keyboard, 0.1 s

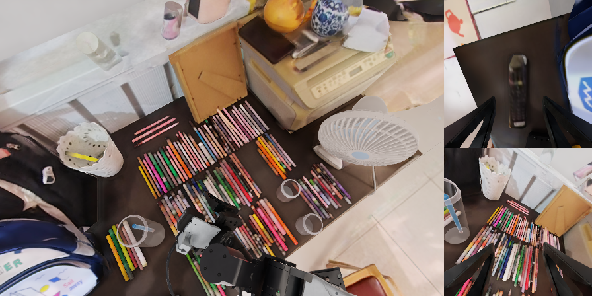R -53 567 82, -53 44 72, 57 -44 69, 70. L -419 708 -289, -26 96 -7, -31 -1 95, 69. Camera 793, 0 93 38, 100 0 0

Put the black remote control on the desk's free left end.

esc
